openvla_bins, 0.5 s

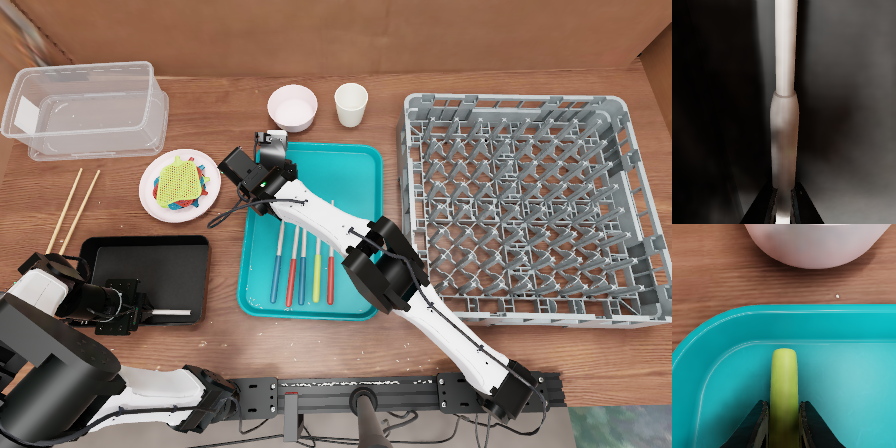R -132 -138 871, 5 -45 89, 100 4 -3, 13. L -389 180 762, 19 32 93, 2 -95 32, 8. Camera 793, -1 -33 -94

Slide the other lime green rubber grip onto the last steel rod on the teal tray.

138 123 88 134 133 122 0 129 101 86 132 129 130 0
